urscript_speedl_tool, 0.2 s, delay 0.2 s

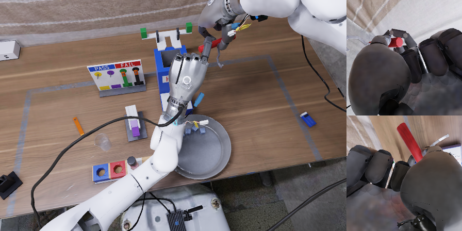R 122 468 467, 20 98 3, 45 -7 -89, 16, tips -10 -156 231, -6 -175 230, 4 -143 136, 26 -145 127, 36 -153 115. L 89 464 449, 22 16 96, -10 -98 18, 16, tips -45 157 221, -45 180 223, -16 144 127, 5 147 123, 21 152 116. Camera 763, 0 89 46, 100 0 0

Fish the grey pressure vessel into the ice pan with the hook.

speedl(in_tool([0.000, 0.003, 0.001, 0.00, 0.00, 0.00]), a=5) # right
rq_move(245) # right
set_thumb([0.000, 0.000, 0.000]) # right
set_index([0.000, 0.000, 0.000]) # right
set_middle([0.000, 0.000, 0.000]) # right
set_ring([0.000, 0.000, 0.000]) # right
set_little([0.000, 0.000, 0.000]) # right
speedl(in_tool([0.000, 0.000, 0.000, 0.00, 0.00, 0.00]), a=5) # left
rq_move(169) # left
set_thumb([0.000, 0.000, 0.000]) # left
set_index([0.000, 0.000, 0.000]) # left
set_middle([0.000, 0.000, 0.000]) # left
set_ring([0.000, 0.000, 0.000]) # left
set_little([0.000, 0.000, 0.000]) # left
